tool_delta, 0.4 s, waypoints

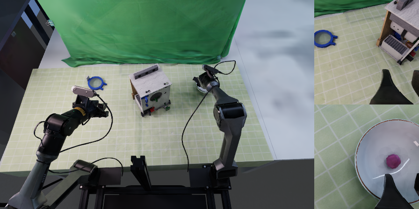R 287 867 619, 25 87 43, 87 0 -50, 32. L -229 646 364, 26 68 69, 95 -4 -32, 32. Camera 934, 0 87 49, 100 0 0

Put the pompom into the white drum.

R501499517501500499501 L501500500500500500500
